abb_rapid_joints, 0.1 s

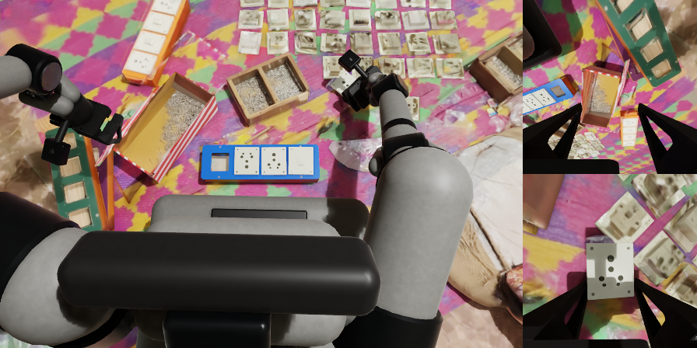R joints -21 12 -7 -43 -26 14 -40, 541 -257 20, 37 24 -90, 70 -71 10, 68. L joints -84 59 -110 -86 -91 -43 6, 314 347 240, 0 0 -100, 35 94 0, 89. Camera -10 -31 986, 30 3 -95, 2 -100 -3
T_ROB_R: MoveAbsJ [-21.1,11.7,-6.7,-42.9,-26.3,14.1,-39.8], vmax, fine, tool0;
T_ROB_R: g_MoveTo 68.4;
T_ROB_L: MoveAbsJ [-83.6,58.6,-110.2,-85.9,-91.1,-42.7,5.8], vmax, fine, tool0;
T_ROB_L: g_MoveTo 88.8;

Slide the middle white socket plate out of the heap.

T_ROB_R: MoveAbsJ [-21.5,11.1,-6.3,-42.3,-27.1,14.4,-40.0], vmax, fine, tool0;
T_ROB_R: g_MoveTo 52.7;
T_ROB_L: g_MoveTo 90.0;
